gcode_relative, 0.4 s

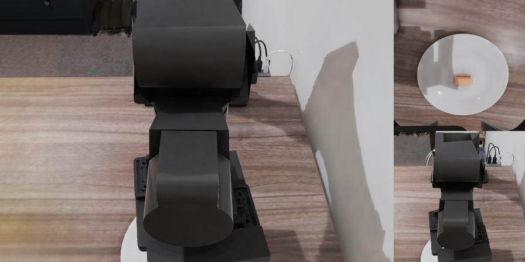R 298 -9 93, -2 0 -100, 15 -99 0, 64. Camera 552 1 466, -70 0 -72, 0 100 0

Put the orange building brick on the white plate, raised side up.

M2
